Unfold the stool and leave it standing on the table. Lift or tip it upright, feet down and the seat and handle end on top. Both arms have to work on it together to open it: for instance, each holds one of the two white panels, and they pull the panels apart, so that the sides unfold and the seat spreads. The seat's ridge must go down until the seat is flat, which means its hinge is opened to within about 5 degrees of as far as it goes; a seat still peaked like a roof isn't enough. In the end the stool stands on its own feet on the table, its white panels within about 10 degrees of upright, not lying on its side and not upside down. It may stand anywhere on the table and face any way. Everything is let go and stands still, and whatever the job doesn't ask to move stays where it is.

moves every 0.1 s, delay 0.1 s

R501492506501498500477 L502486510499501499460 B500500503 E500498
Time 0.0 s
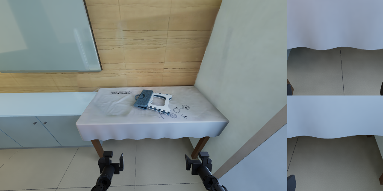C533 R578663325500540592600501500089e572647168 L456660326503539592600497498089e460648170 E500533

R503487512503496500477 L502472521498501499460
R504478519505495501487 L504453535499502499460
R508475522505495500500 L504442543501503499481
R507472524506493500500 L505444550499504498500
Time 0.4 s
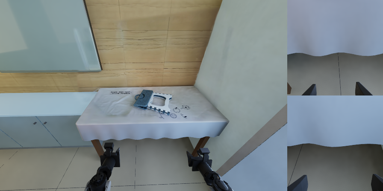C533 R578657330494536593600503506065e575648171 L458651333505543590600495497037e460651178 E500533

R506470525506493500500 L505447555498504498500e487517584
R508470526506493500500 L507452565496505497500e448509597
R507471526506493500500 L509455575494506496500e403493610
R507472526506493500500 L510465587492508496500e391481621
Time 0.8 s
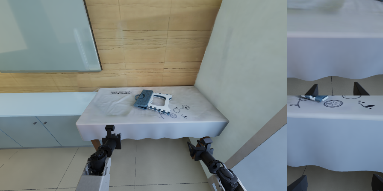C533 R579643340482526595598503518065e584651183 L461635350512544589599488492035e453656203 E500533

R508473526506493500500 L509471597490510497500e394468631
R508472527506493500500 L507477609488510496500e404457639
R509471527506494500500 L506481619486511496500e416447645
R508471527506494500500 L505486629485511495500e428438650
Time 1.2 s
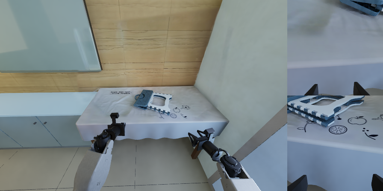C533 R581633348473520594596503527065e591653193 L466632364521547586598483485035e438654221 E500533

R507471527506493501500 L503488639483511494500e439428655
R508473526506494501500 L502490647482511493500e448417659
R509474525506495500500 L500491655482512493500e457406662
R507478521505495500500 L497491656482511492500e464398660
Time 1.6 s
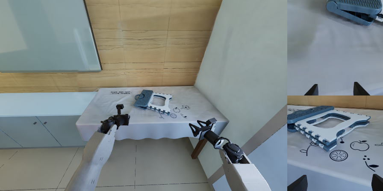C533 R582622358463511592593502537065e597653206 L472632381530552580595478478035e430648241 E500533

R507482518504496500500 L494490657482510492500e472390658
R507486514502497500500 L490489650483509493500e477389649
R505487512502498500500 L485487644484507493500e482388641
R504493507 L480486628486505494500e484398623
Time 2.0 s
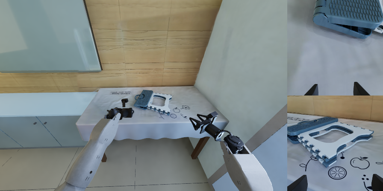C534 R580620364456506589590501544065e601657214 L474640395538557573593473474035e426644257 E500533

R504499503 L475484611488503495500e486408605
R503502501 L470481596491501497500e487418589
R503502501 L468479581493499498500e488430573
R503502500 L468479565495498499500e489442557
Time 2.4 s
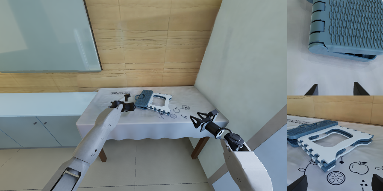C534 R581618365455505589589501545065e602657216 L476641413544561566590467471035e424632274 E500533

R502502500 L470480550497497499500e491454542
L474483535498497500500e492468528
L480487520e494482515
L488493508
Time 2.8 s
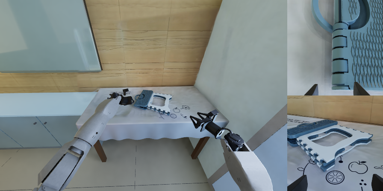C534 R581619365455505589589500545065e602657216 L469635426543563565590465474035e422621285 E500533

L495502500
L496503499
L496503500
L495502500
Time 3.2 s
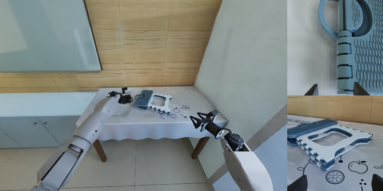C534 R581619365455506589589500545065e602657216 L469636426543563565590465474035e422620286 E500533

L496500500
L497499500
L497499501
hold
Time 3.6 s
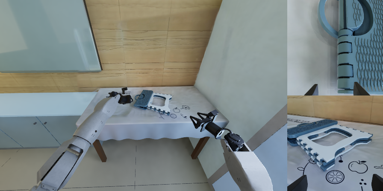C534 R581619365455506589589500545065e602657216 L468636425543563565590465474035e422620286 E500533

hold
hold
L500498500
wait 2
B505500500
B510500500
B514500500
R500498500 B518501500
R500498500 B519501500
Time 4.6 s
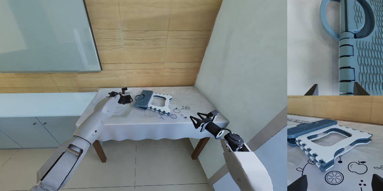C534 R585617366456506590590500544065e605654216 L473634427544563564590465473035e425617288 E500533

R500498500 B519501500
R500498500 B519501500
R500498500 B519501500
R500498500 B519501500
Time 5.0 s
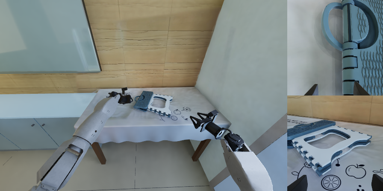C534 R584617364456506590590500544065e603655215 L472634426544563564590465473035e423618287 E500533

R500498500 B519501501
R500498500 B519501501
R500498500 B519501500
R500498500 B519501500
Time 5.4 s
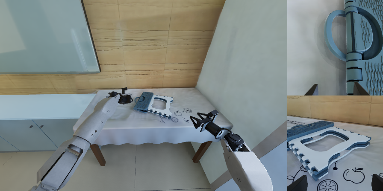C534 R583616361458506590591500542065e600653212 L472632425545563564589465471035e422616286 E500533

R500498500 B520501500
R500498500 B520501500
B520501500
R500498500 B519501500
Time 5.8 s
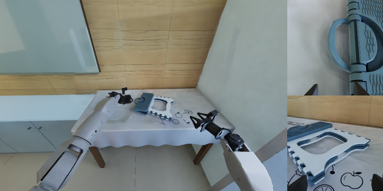C533 R583616366457506590590500543065e600653216 L472633428545563564589465472035e422617290 E500533

B519501500
L500498500 B519502500
B519502500
B515502500
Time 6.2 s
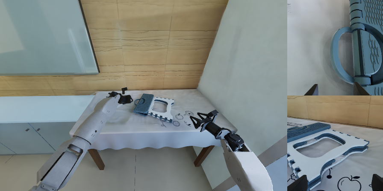C533 R586614368456506590590500544065e605651218 L473631429544563564590465473035e425614289 E500533

B510501500
B505501500
hold
hold
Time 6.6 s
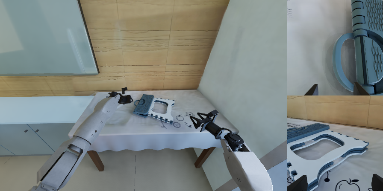C533 R585616363456506590590500544065e604653214 L473633424544563564590465473035e425616285 E500533

hold
L505506507
L510514513
L515520518500501500500
L523518520e517485518
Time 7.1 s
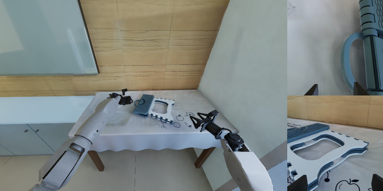C533 R585616363456506590590500544065e604653214 L473640428543563564590466474035e427615287 E500533

L522513521e517483519
L518506521
L513505518
L511507514
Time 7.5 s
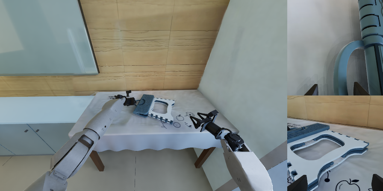C533 R585616363456506590590500544065e604653214 L479645435544562565590465473035e434611293 E500533

L511505509
L510504507
L506501504500501500465
L504499501500500500465
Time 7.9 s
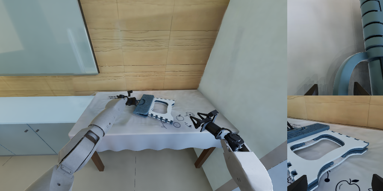C533 R585616363456506590590500544065e604653214 L482647438545562564589464472029e438609296 E500533

L500499501500499501478
L499500500500500501483
L499502499500501501484
L499502499500500501484
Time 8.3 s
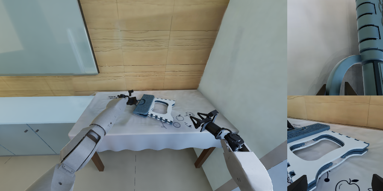C533 R585616363456506590590500544065e604653214 L484646438545561565589464472017e439608296 E500533

hold
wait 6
R498498502500497500500 L500492499499502499490
R497498504500495499500 L500483499499503499490
R496498506500494499500 L500470499499502497490
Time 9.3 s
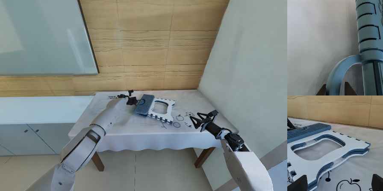C533 R585616363454506588589501546065e606653215 L484646438545562564589465471017e438608296 E500533

R496495507500494499500 L501459500499501496490
R493495507500492500500 L505448501500501493490
R493496508500492499500 L509435503501501491490
R494496509500492499500 L513420504502500488490
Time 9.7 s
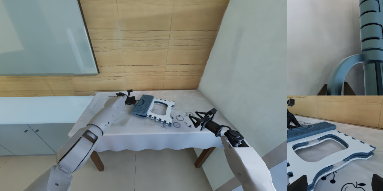C533 R583615365446507584584500554065e609651218 L481643435545567560589464473015e436608296 E500533

R493495509500491499500 L515411503502500487490e490479508
R494495509500491499500 L519405502502500486490e490477509
R494495509500491499500 L519403501503500486490
R494495509500491499500 L519403500503500486490
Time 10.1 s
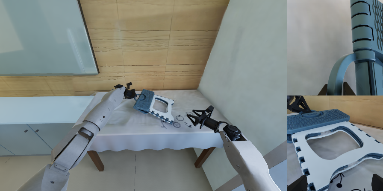C533 R580615368436508577577500564065e614649224 L484622433550564558586454477015e433604297 E500533

R494495509500491499500 L522409497502500486490
R494495509500492499500 L528411493501501486490
R494495509500492499500 L528410492502500487490
R493496509500491499500 L532413491503500492490
